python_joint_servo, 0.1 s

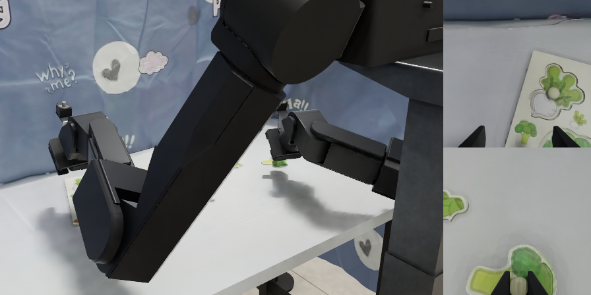R joints -2 8 31 -107 9 -49 66, 392 -166 51, 69 -22 -70, -31 -95 -1, 12. L joints 25 -22 -17 84 24 13 -58, 562 276 78, 70 1 -71, 0 -100 -1, 47. Camera -411 609 510, 74 -56 -37, -60 -80 0
right.servo_j([-0.043, 0.134, 0.540, -1.870, 0.153, -0.848, 1.159])
right.gripper.move(0.012)
left.servo_j([0.428, -0.389, -0.300, 1.470, 0.416, 0.236, -1.008])
left.gripper.move(0.047)

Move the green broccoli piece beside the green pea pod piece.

right.servo_j([-0.064, 0.161, 0.591, -1.888, 0.075, -0.755, 1.130])
right.gripper.move(0.000)
left.gripper.move(0.048)
